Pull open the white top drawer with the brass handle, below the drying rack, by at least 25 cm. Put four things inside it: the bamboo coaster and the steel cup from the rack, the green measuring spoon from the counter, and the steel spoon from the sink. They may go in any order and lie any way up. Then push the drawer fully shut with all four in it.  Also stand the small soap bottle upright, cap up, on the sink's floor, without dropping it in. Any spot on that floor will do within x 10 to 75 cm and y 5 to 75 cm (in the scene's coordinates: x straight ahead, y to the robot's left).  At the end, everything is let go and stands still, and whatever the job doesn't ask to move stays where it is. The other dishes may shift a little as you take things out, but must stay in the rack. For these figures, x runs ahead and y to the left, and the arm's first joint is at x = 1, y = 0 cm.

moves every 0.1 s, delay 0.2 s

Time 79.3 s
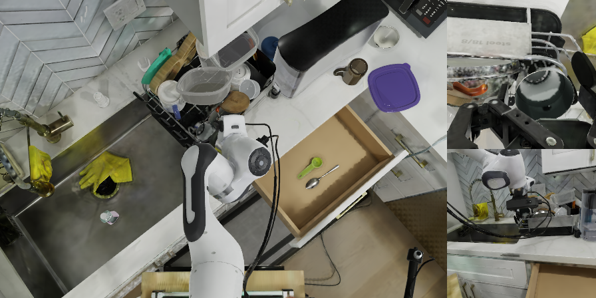C577 R484814333459580544431504428088e494723195

hold
R501500499499500501460
R501500499500500501460
R500500499500500501460
R500499498500500501460
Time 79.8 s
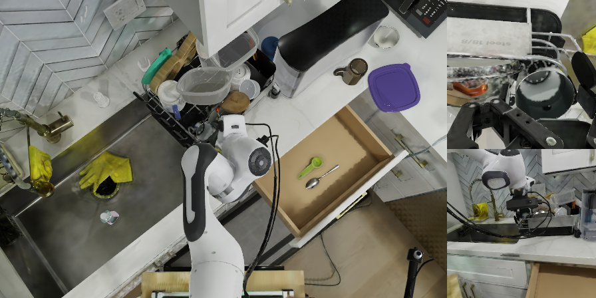C577 R484814333459580544431504428076e494723195

R500499498500499500460
R500499498500499500460
R500495497499499500460
R500491496
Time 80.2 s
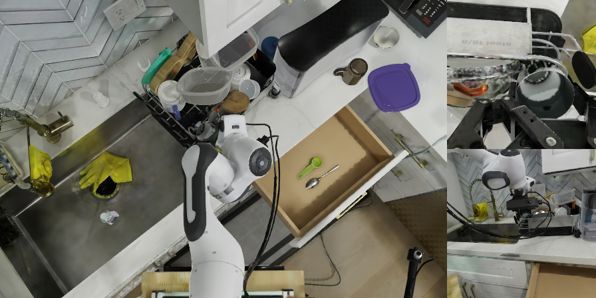C577 R484814333459580544431504428069e494723195

R503481494
R505473491
R510463484
R514456478
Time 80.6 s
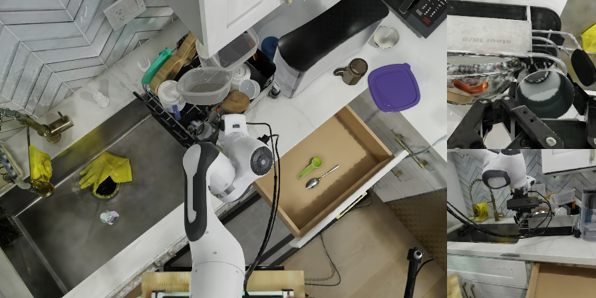C577 R484811333457579543432503427069e494723194

R520447469
R525440462498503498490
R530450459496504497490
R533463458495504496490
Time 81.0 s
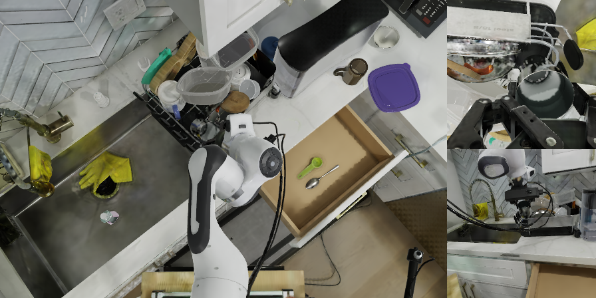C577 R489798328457579543433504426069e493723187

R534476459494504496490
R536496462492505495490
R536510465491505495490
R536520466491505494490
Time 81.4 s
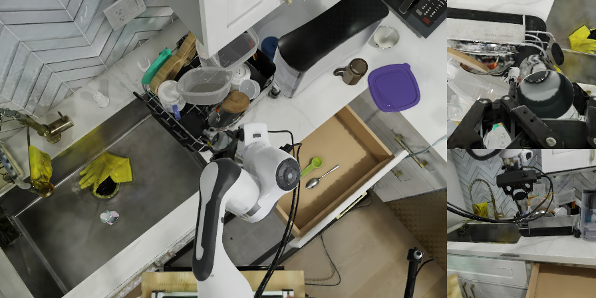C577 R501788316460582540432503427069e491724178

R526519473493505495490
R526522475493505495490
R527525475493504495490
R531529474492504494490
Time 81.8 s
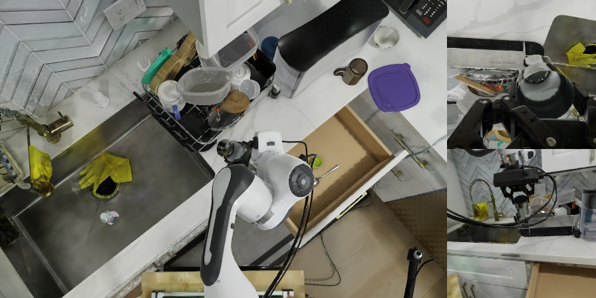C577 R509794310465586536431501428069e490724176

R525523478494504495490
R526526481494504495490
R528529483494503494490
R532534484493503493490
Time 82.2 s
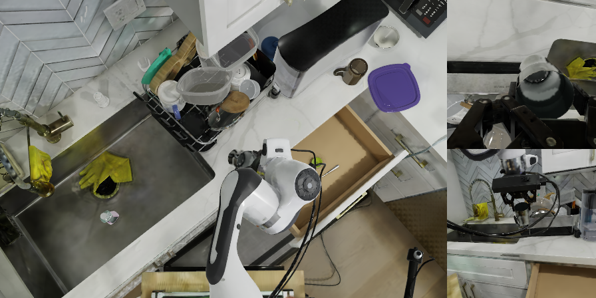C577 R516801306468589532429499430069e490724177

R527528489494503494490
R529530492495503493490
R531532495495503492490
R535536494494504491490
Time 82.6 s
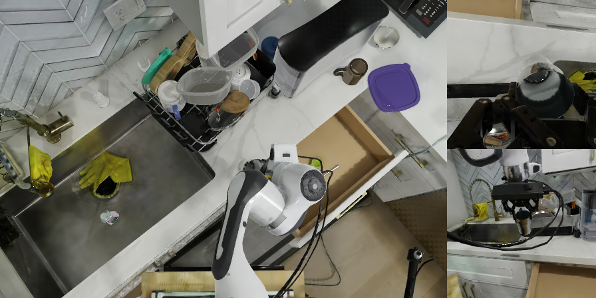C577 R524810301472593525427497431069e492723180

R529530496495503493490
R529531497495504493490
R530533498495504493490
R534537498495504492490
